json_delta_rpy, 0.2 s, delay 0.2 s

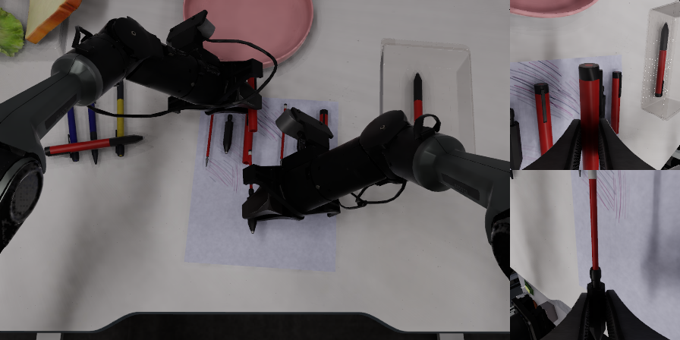R 266 -6 62, -11 71 -70, -3 -71 -71, 12. L 420 3 75, 8 -69 -72, -3 -73 69, 12. Camera -2 -4 864, 37 0 -93, 1 -100 0

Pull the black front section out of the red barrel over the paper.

{"right": {"position": {"x": -1.0, "y": -3.8, "z": 3.4}, "rotation": {"roll": -0.4, "pitch": -2.8, "yaw": -3.8}, "grip": 0.00}, "left": {"position": {"x": -1.0, "y": -10.5, "z": -6.5}, "rotation": {"roll": 0.3, "pitch": 3.1, "yaw": -4.0}, "grip": 0.00}}
